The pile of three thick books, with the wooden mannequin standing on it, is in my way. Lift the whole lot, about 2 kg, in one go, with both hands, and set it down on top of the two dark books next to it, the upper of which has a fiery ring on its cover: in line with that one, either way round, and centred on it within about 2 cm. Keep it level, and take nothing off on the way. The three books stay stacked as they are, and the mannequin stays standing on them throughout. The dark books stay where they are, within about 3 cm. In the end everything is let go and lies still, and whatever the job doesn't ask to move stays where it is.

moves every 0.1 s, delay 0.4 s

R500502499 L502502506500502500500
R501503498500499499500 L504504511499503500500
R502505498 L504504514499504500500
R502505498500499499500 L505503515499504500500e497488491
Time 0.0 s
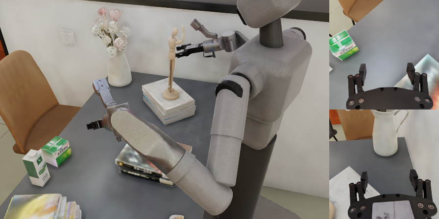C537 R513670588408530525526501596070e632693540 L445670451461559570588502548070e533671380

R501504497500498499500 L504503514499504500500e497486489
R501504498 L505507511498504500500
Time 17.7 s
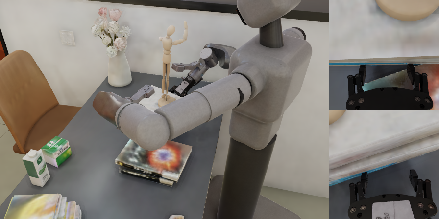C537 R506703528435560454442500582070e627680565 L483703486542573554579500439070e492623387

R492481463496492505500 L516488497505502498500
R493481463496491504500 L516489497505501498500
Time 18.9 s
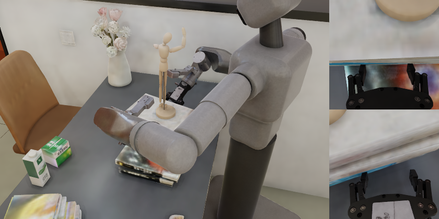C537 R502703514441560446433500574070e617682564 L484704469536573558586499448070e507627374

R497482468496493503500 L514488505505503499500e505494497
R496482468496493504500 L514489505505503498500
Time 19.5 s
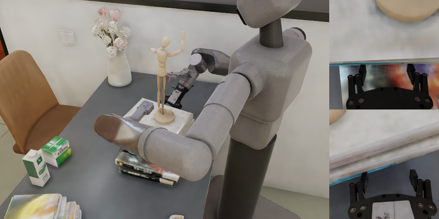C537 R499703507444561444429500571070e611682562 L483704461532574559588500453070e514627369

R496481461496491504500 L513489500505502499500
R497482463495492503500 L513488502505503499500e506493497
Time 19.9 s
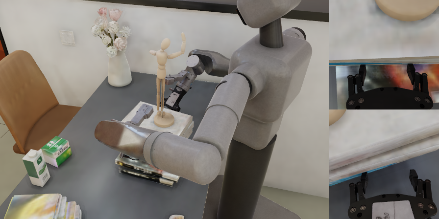C537 R498703502446562443427500568070e606683561 L483703456530573561590500456070e520627367

R497480461496493504500 L512490501505502498500
R496479460495492504500 L511489501505502498500
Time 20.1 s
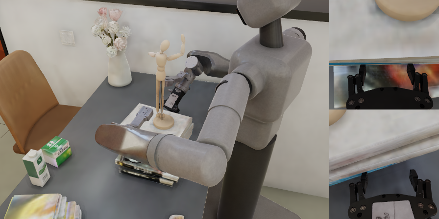C537 R497703499448562442426500567070e604683561 L483703453529574561590500457070e522626366

R496479460495492504500 L511489502505502499500
R497478463496492504500 L511489505506503499500e502489500
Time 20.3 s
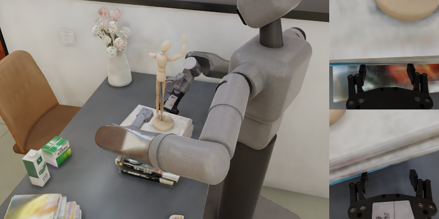C537 R496704496449563441425501566070e602683560 L483703450528574561591500458070e524625365

R499479462496492504500 L511490505506503499500e499487501
R498479461495493504500 L511491504505503498500
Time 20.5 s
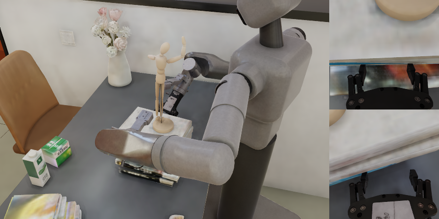C537 R496704493450563441424501565070e600683559 L483703447527574562592500460070e526624364

R498479459495493504500 L510492503505503498500
R498478462495493504500 L510490507506503498500
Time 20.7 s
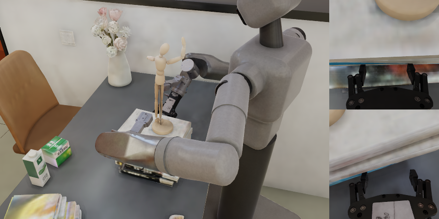C537 R495704491451563440423501564070e598683558 L483703444526574562592500461070e528623364

R500480464495493504500 L510492509506503498500
R500482465495494504500 L510493510506503498500e495490502
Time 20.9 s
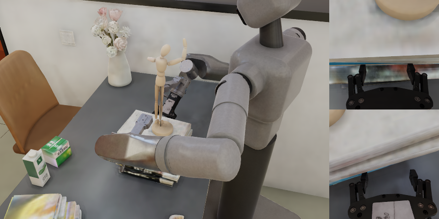C537 R494704488452564440422500562070e596683557 L483703442525574563593501462070e528621364

R500483467495494504500 L510495513506503499500e493489503
R501484470495494504500 L510497516505504499500
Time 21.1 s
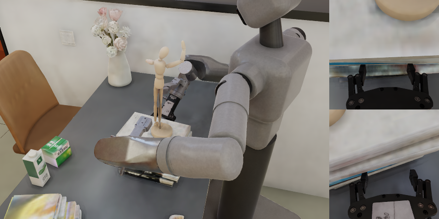C537 R493704486453564439421500562070e595683556 L483703439525574563593500463070e529620363

R502485473494494504500 L510497518506504498500
R501485474494495504500 L510496519506504499500
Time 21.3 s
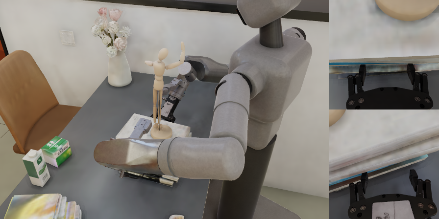C537 R493704484453564439421500561070e594683555 L483704437525574563593500464070e530620363

R502485475495495504500e495498499 L510496519506504499500
R502485476495495504500e495497500 L509496519505504499500e490495504
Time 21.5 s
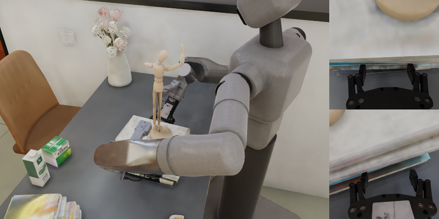C537 R492705483453564439421500561070e593683554 L483705436524574563593500464070e529617364

R503484477495494504500 L509496519505505499500e489494504
R501485479495495504500 L508495518505504499500
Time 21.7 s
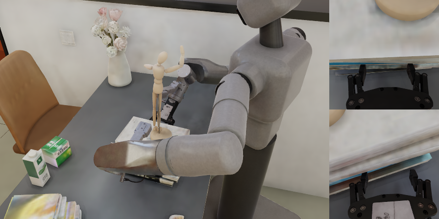C537 R492706483453564439421501561070e593683554 L483706436524574563594500465070e528617364

R501486481496496503500 L508494517505503499500
R501487482496496502500 L507494516505503499500
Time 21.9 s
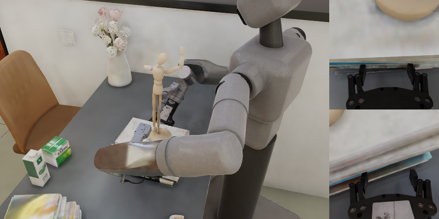C537 R492707482453564439421500562070e594683554 L482707435524574563594500465070e528617364

R502489483497497502500 L507494514505503499500
R502490485497497502500 L506495513504503499500
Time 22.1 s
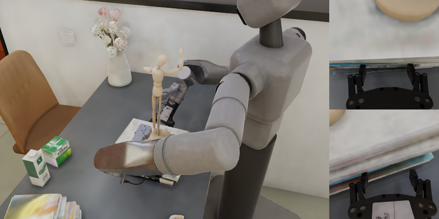C537 R492708482453564439421500561070e594683555 L482708435524574563593500464070e526616365

R501491486497497502500 L506496512503503499500
R501492487497497502500 L505496511503502499500
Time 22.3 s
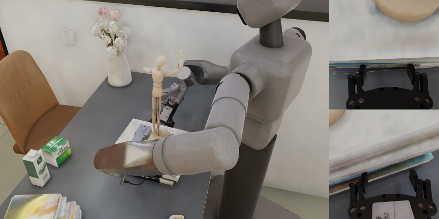C537 R492708482453564439421500561070e594683555 L482709435524574563594500465070e526616365

R502493488498498501500 L505497510503502499500e494495503
R502495489 L505497509e494494503
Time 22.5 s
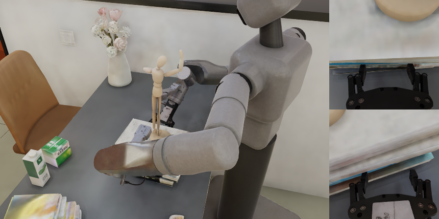C537 R492708482453564439421500561070e594683555 L482709435524574563594500465070e526616365

R502496490 L504498508501502500500
R501496491 L504498507
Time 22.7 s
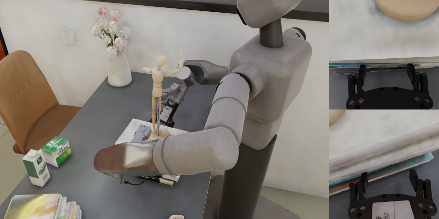C537 R492708482453564439421500561070e594683555 L482709435524574563594500465070e526615365

R501497492499498500500 L504498506
R502499493 L503498505
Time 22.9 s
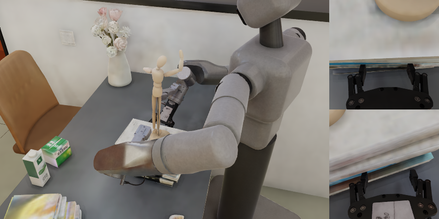C537 R492708482453564439421500561070e594683555 L482709435524573564594500465070e525615365

R501499494499499500500 L503499504501501499500
R501500496 L503499503
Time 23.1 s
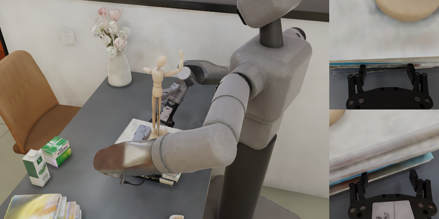C537 R492708482453563439421500561070e594683555 L482709435524574563593500465070e525614365

R501501497500500499500e499497504 L502500502500501500500
R501502497e498497504 L502500501
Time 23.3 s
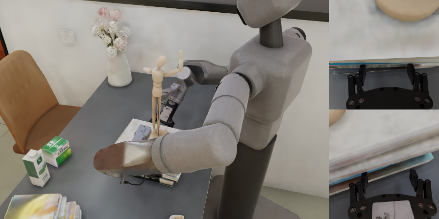C537 R492708482453564439421500561070e594683555 L482709435524574563593500464070e525614365

R501501497 L502500502
R501501497 L502500502e497496502
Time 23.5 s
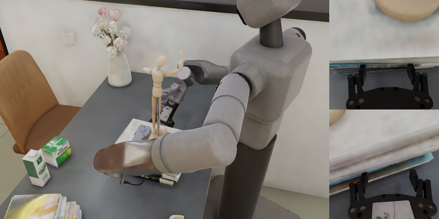C537 R492708482453564439421500561070e593682555 L482709435524574563593500464070e525614365

R501500497 L502500502
R501500497 L502500502
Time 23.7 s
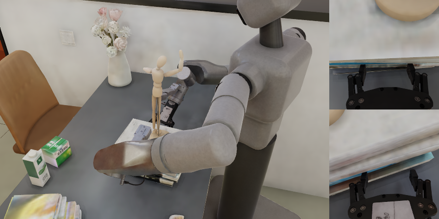C537 R492708482453564439421500561070e593682556 L482709435524574563593500464070e525614365

R501500497 L502499502
R501500497 L502499502
